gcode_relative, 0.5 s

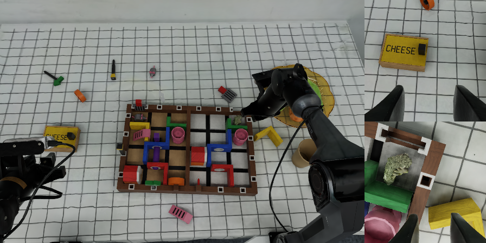R 359 -257 111, 9 3 -100, 24 -97 0, 24. L 206 300 235, 67 2 -74, 4 -100 0, 37. Camera 0 -2 866, 42 -3 -91, -4 -100 2

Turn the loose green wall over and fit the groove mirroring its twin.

T1 G91 G1 X8.8 Y59.8 Z-23.3 A0.4 B-0.8 C-12.3 S24.4
T2 G91 G1 X0.0 Y0.0 Z0.0 A0.0 B0.0 C0.0 S37.3
